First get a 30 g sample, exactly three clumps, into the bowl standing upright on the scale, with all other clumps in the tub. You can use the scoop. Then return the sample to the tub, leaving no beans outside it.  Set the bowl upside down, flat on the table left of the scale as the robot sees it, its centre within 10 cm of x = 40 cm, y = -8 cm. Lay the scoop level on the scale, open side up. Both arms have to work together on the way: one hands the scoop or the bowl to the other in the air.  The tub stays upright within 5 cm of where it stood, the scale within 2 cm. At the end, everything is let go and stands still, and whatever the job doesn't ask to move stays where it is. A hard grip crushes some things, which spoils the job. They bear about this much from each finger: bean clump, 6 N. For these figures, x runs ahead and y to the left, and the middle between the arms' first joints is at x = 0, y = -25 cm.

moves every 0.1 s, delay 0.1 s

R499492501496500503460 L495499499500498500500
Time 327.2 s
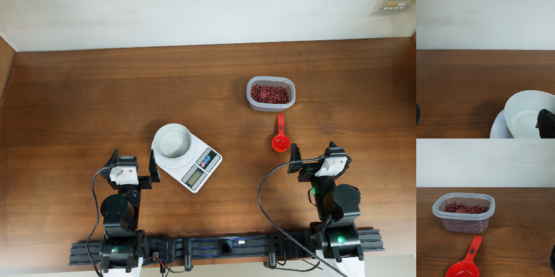C567 R566678323494508600600506506094 L448678318493512599600498507095

R497483502493500507460 L491498499500496500500
R495467505489501512460 L485494498501493500500
R493450508489501516476 L481491497501492500500
R491448514487502518488 L477487497502490500500
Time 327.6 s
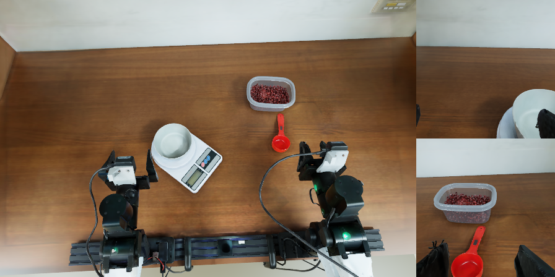C567 R565676324493521598599512504039 L444679318488514598599498512095

R490451518486504520500 L477482496503490500500
R488458523486504520500 L479478496504490500500
R488461527486506520500 L479477497504491501500
R486466532486507519500 L481479497503492501500
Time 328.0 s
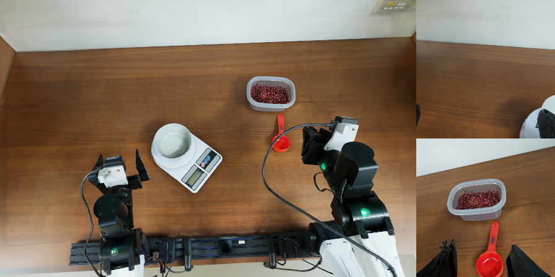C567 R562663331492544590595530495032 L435678317474514596596498526095

R484469535486508519500 L483481498503493501500
R483475538486509518500 L492480499504496501500
R483479540486510517500 L497482500504499501500
R482486541485511516500 L499482500504500501500
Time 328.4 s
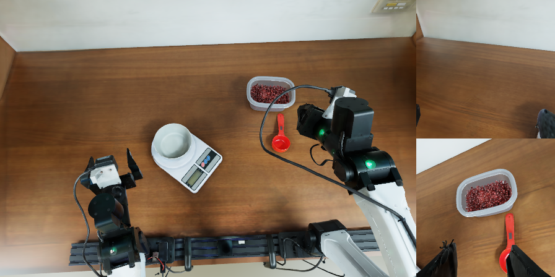C567 R558660341491560579590540481032 L431678316468515594595498532095

R481489542486512516500 L500483500504500501500
R485489530492509512500 L500482500504500501500
R484495529492509511500 L500482500504500501500
R482499531490510511500 L500482500504500501500
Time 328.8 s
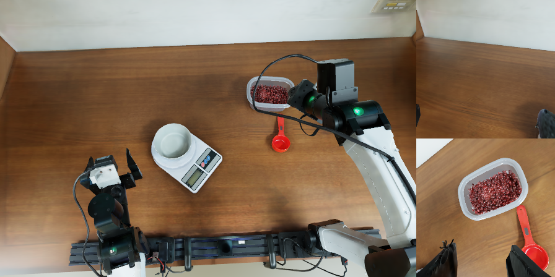C567 R555661352491574567582544463032 L431678316468515593594498533095

R483498530492508509500 L501483500504500501500
R483506529490510508500 L500484500504500501500
R481508530489511508500 L500487500503500501500
R482506529492509508500 L500489500
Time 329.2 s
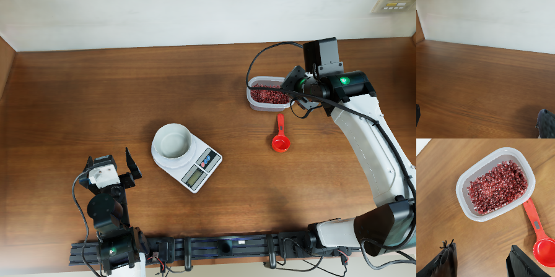C567 R551665360493582556575542448032 L431676316468514594594498533095

R482513527491510507500 L500489500
R481516526489511507500 L500490500
R481512524492510506500 L501490500
R481520522491511506500 L501490500
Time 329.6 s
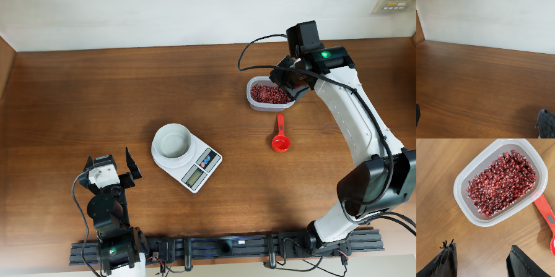C567 R547672368494589544567536435032 L431676316468514594594498533095

R481522521490512505500 L500490500
R481520521491511505500 L500490500
R482524517490511504500 L500490500
R483522514491510504500 L500490500
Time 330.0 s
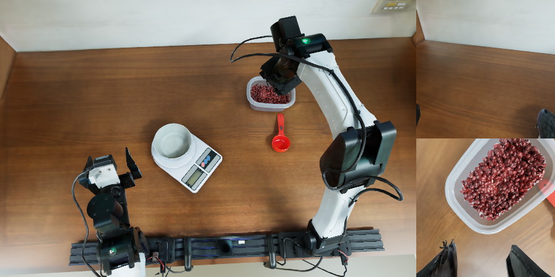C567 R543682374496595530557527422032 L431676316468514594594498533095

R484519513493510503500 L500490500
R485517511494508503500 L500490500
R488510508497506502500 L500490500
R489508507498505502500 L501490500
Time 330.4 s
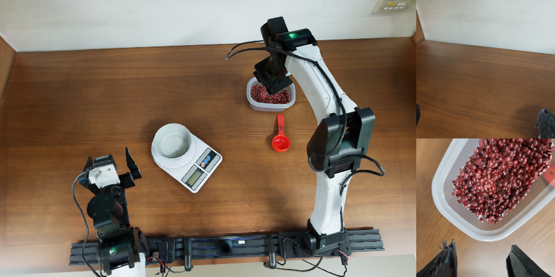C567 R541689376498597522550521416032 L431676316468514594594498533095

R489507506498504502500 L501490500
R489508506497504501500 L500490500
R489510505497503501500 L500490500
R489509505497503501500 L500490500
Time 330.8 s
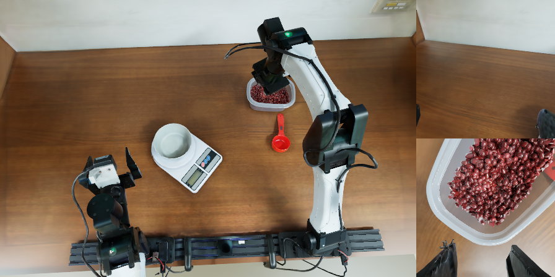C567 R540691377498598519546517413032 L431676316468514594594498533095

R489508505497503501500 L500490500
R489508505498503501500 L500490500
R490506505 L501490500
R491503503 L501490500
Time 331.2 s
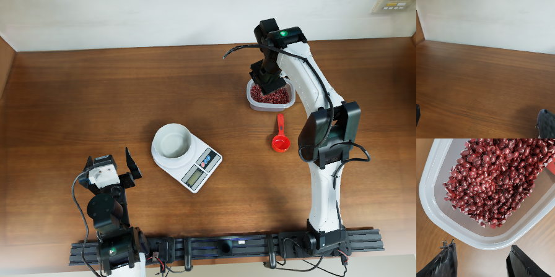C567 R539694377499599515543514411032 L431676316468514594594498533095

R492501504 L500490500
R492501503 L500490500
R492501503 L500490500
R493501503 L500490500
R492501503 L500490500
R492501503 L500490500
R492501503 L501490500
R492501503 L501490500
R493502503 L500490500
R492501503 L500490500
R493502503 L500490500
R493501503 L500490500
R492502503 L501490500
R493502503 L501490500
R493502503 L500490500
R493502502 L499490500
R493502502 L500490500
R493502502 L501490500
R493502502 L501490500
R493502502 L500490500
R493501503 L500490500
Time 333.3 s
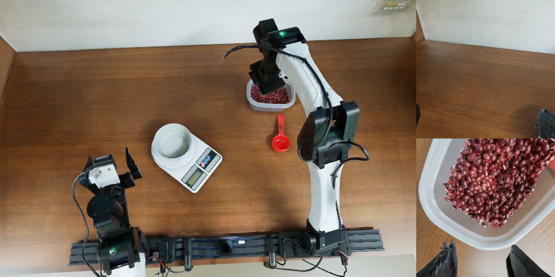C567 R539694377499599515543514411032 L431676316468514594594498533095

R495501502 L500490500
R497500502 L500490500
R498500501 L500490500
R498500501 L500490500
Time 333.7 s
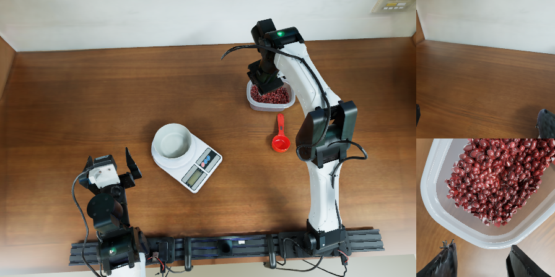C567 R538695378499599515543514411032 L431676316468514594594498533095

R502506501498500500500 L499490500
R505513502497501500500 L500490500
R508520503496501499500 L500490500
R510522503495501499500 L500490500
R509522502495501499500 L500490500
R509516503497501499500 L500490500
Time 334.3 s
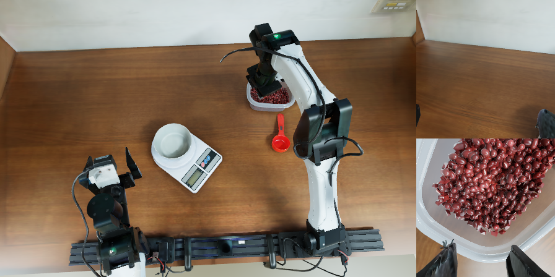C567 R538701377500599511543510410032 L431676316468514594594498533095

R509513504 L501490500
R508512504499501500500 L501490500
R509515503 L500490500
R509518501497501499500 L500490500
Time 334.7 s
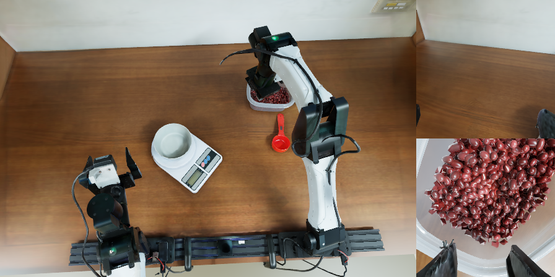C567 R538704378500600510543509410032 L431676316468514594594498533095

R509520500496501499500 L500490500
R508522499496501499500 L500490500
R508519500497501499500 L500490500
R508515500498499499500 L501490500
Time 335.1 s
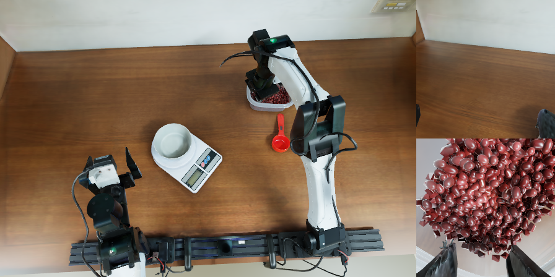C567 R538708378500600508542507410032 L431676316468514594594498533095

R507514499498497499500 L501490500
R507514498497496499500 L500490500
R507514497497495499500 L500490500
R506513497497494499500 L500490500
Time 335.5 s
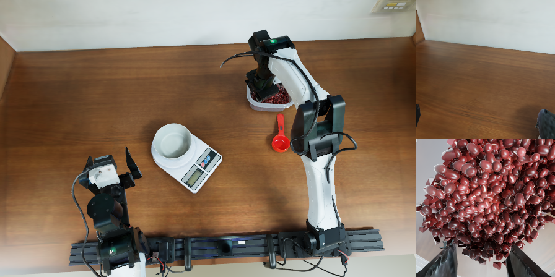C567 R539709379500600508544507410032 L431676316468514594594498533095

R506513497497494499500 L500490500
R505513497498494499500 L500490500
R505514498498493499500 L500490500
R505513497497493499500 L500490500
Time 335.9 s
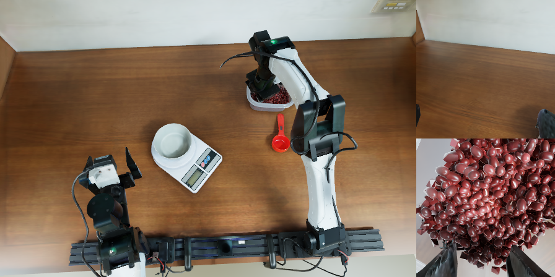C567 R539709379500600508548507412032 L431676316468514594594498533095

R504511497498493499500 L499490500
R504513497498493499500 L499490500
R504513497498493499500 L500490500
R504512497497493499500 L501490500
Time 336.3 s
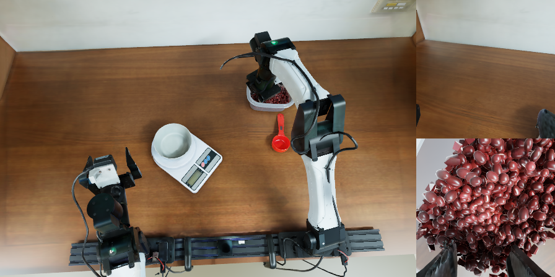C567 R540710379500600508552507415032 L431676316468514594594498533095

R504511497497493499500 L501490500
R504512497498493499500 L500490500
R503513498498493499500 L500490500
R503514497498493499500 L500490500
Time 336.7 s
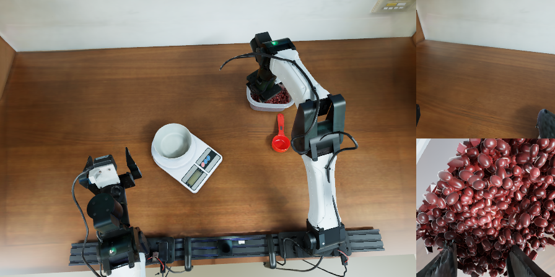C567 R540711379500600508556507418032 L431676316468514594594498533095

R503513497497493499500 L500490500
R503513496497493499500 L500490500
R502513496497493499500 L501490500
R502513496497492499494 L501490500
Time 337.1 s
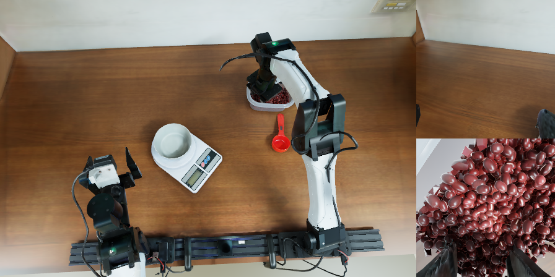C567 R540712379500600509561507421032 L431676316468514594594498533095

R502514496497492499494 L500491500
R502514496498493499500 L499492500
R502512497498493499500 L500493500
R502511496498493499500 L500493500
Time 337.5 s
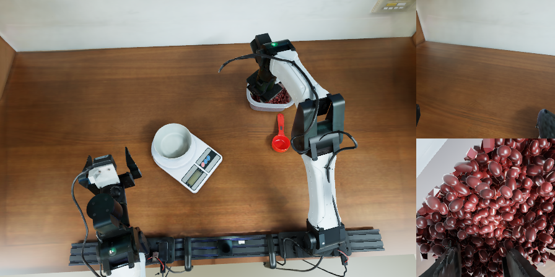C567 R540713379501600508565506424027 L431675316468513594594498533095

R501510496498492500500 L500493500
R501511496498494500500 L500493500
R501511496497495500500 L500493500
R501510495497497500500 L501493500
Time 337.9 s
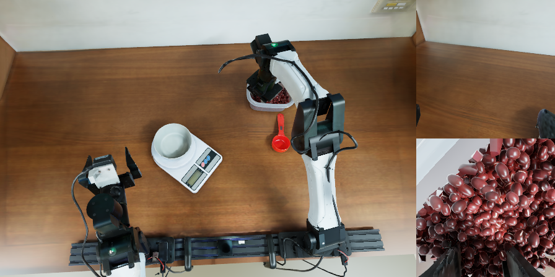C567 R540713380501600509568506427027 L431675316468513594594498533095

R501510495497497500500 L501493500
R501511495497498500494 L500493500
R501511495497498500494 L500493500
R501511495497498500500 L500494500
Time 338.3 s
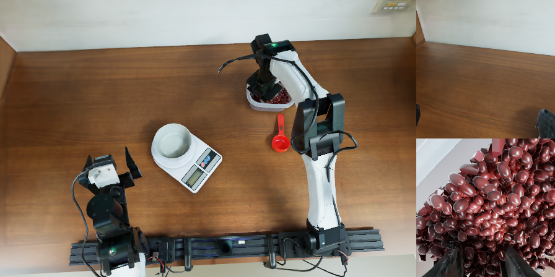C567 R540713379501600509569506428023 L431675316468513594595498533095

R501511495497498500500 L500493500
R501511496497498500500 L500494500
R501511495497498500500 L500494500
R501511496497498500500 L500494500
R501511496497498500500 L500494500
R501512496 L500494500
R501512496 L499494500
R500500500500500500500 L499494500
L500495500
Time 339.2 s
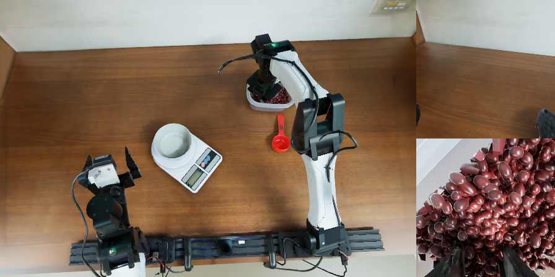C567 R540713379500600509569506428022 L431675316468513594595498533095

L501495500
L500495500
L500496500
L500496500
L500496500
L500496500
L500496500
L499497500
L499497500
L500497500
L500497500
L501497500
L500497500
L500497500
L500497500
L500497500
L501497500
L501497500
L500497500
L499497500
L500497500
L501497500
L500497500
L500497500
L500497500
L500497500
L499497500
R500500500500500500505 L500497500
R500500500500500500505 L500497500
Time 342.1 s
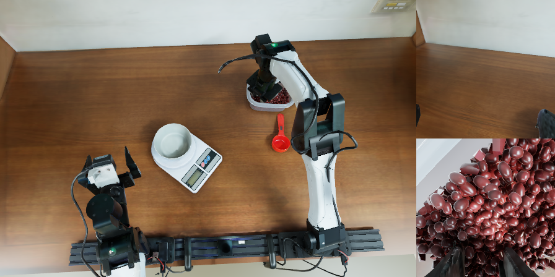C567 R540713379500600509569506428023 L431674316468513594595498533095

R500500500500500500496 L500497500
R500500500500500500495 L500497500
L500497500
L500497500
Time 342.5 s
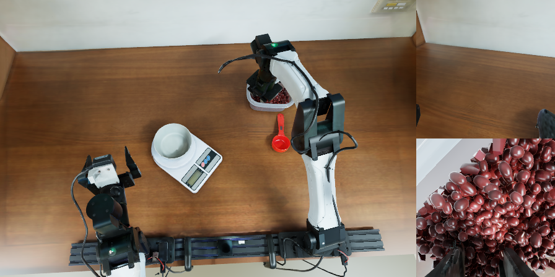C567 R540713379500600509569506428022 L431674316468513594595498533095

L501497500
L501497500
L500497500
L499497500
L500497500
L500497500
L500497500
L500497500
L500497500
L500497500
L501497500
L501497500
L500497500
L499497500
L500497500
L500497500
L500497500
L500497500
L500497500
L500497500
L500497500
L499497500
L499497500
L500497500
L501497500
L500497500
L500496500
R500500500500500500505 L500497500
R500500500500500500505 L500497500
R500500500500500500496 L501497500
R500500500500500500494 L501497500
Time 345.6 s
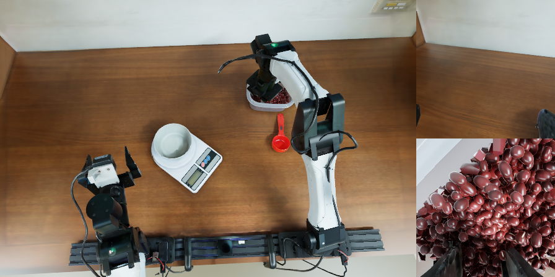C567 R540713379500600509569506428023 L431674316468512594595498533095

L500497500
L499497499
L500497500
L501497500
L501498500
L500497500
L499498499
L500498500
L501497500
L500497500
L499498499
L500498500
L501497500
L501498500
L500498500
L500498500
L500498500
L500498499
L500498500
L500497500
L500498500
L500498500
L500498499
L500498500
L500497500
L500498500
L500498500
L500498500
L500498499
R500492500 L500498499
R500483500 L500498500
R500472502503499501500 L500497500
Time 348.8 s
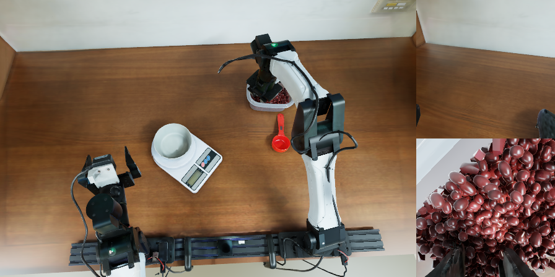C567 R540712379501600507569505428022 L431674316468512594594498533095

R499464505506497501500 L500498500
R500461503507491501500 L500498500
R499454504509486501500 L500498500
R499449504511481501500 L500498500
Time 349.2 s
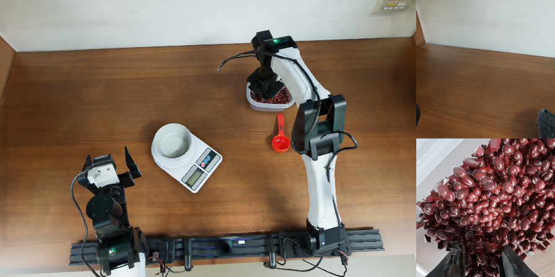C567 R540708378501600507573505432022 L431674316468512594594498533095

R499445505513479501500 L500498500
R500446505513479501500 L500498499
R501451502512480500500 L500498500
R501462501509485500500
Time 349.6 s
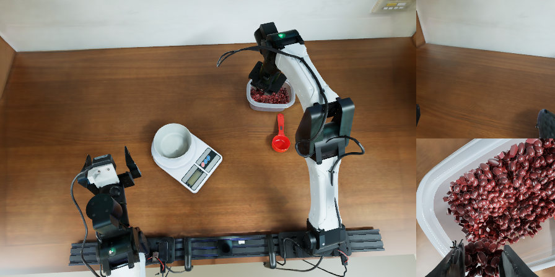C567 R540699379498599514583510445022 L431674316468512594595498533095

R501470500506491500500
R502478500505495500500
R501479501505497501500
R501479502505498501500
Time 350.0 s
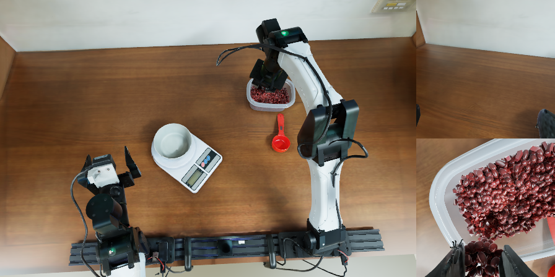C567 R540696378497599516588510453022 L431674316468512594595498533095

R501479502505499501500
R501479502505499501500
R501479502505499501500
R501479502505499501500
R501479502505499501500
R501479502505499501500
R501480502505499501500
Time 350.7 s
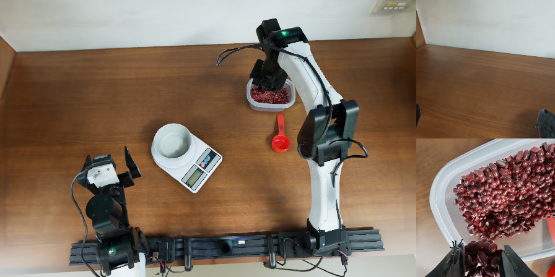C567 R540696378497599517588510454022 L431673316468512594595498533095

R501482502504500501500
R500489501
R500496500
hold
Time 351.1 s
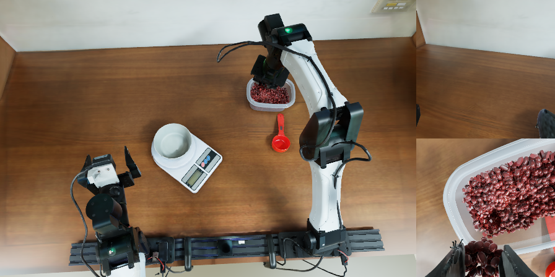C567 R539691379496598520588513455022 L431673316468512594595498533095

hold
R489497493499502500500
R476494486498503500500
R465493481498505500500
R458492479499507500500
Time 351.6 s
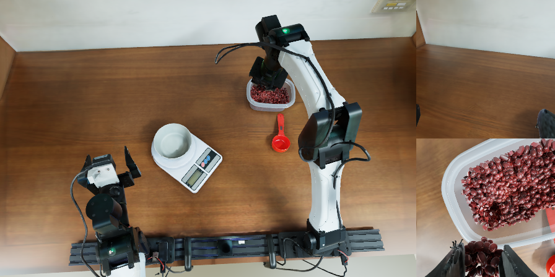C567 R536691376496598517588511454022 L431673316468512594595498533095

R458492478500509500500
R473494484500508500500
R476498484499509499500
R475501481498510498500
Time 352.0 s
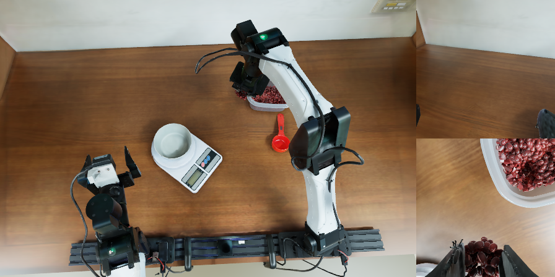C567 R523688369495598517586513451021 L431673316468512594595498533095

R468502478498510498500
R475502484499507498500
R476501485500508499500
R475501484501509499500
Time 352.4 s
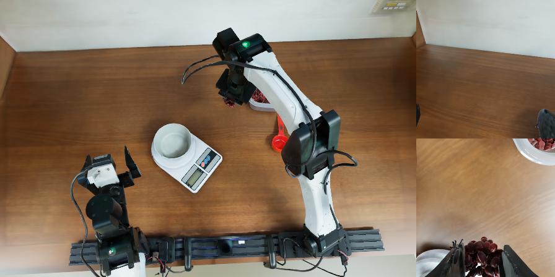C567 R513688363495599514584512447021 L431673316468512594595498533095

R468500480501510499500
R474500483501508499500
R474501483501508500500
R474501484502509501500
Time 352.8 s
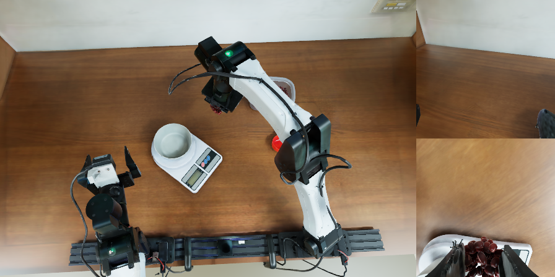C567 R503688357494599514581513443021 L431673316468512594595498533095

R467501480502510501500
R476502484501508500500
R476503484501508501500
R474503485502509502500
